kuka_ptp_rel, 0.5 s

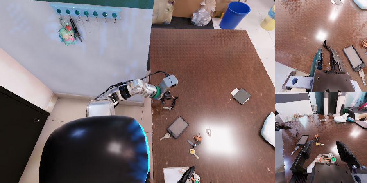R joints -5 -20 -2 -12 23 14 33, 309 -109 111, 79 60 -14, 58 -80 -15, 71. L joints -9 36 21 -17 -53 59 11, 314 259 69, 78 -2 -62, 10 -98 15, 20. Camera 84 -14 711, 9 46 -89, 98 -19 0

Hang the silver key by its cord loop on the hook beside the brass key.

L: PTP_REL {A1 -1.73, A2 3.41, A3 -3.54, A4 10.44, A5 3.34, A6 -6.77, A7 -12.39}
L: GRIP(20.0)
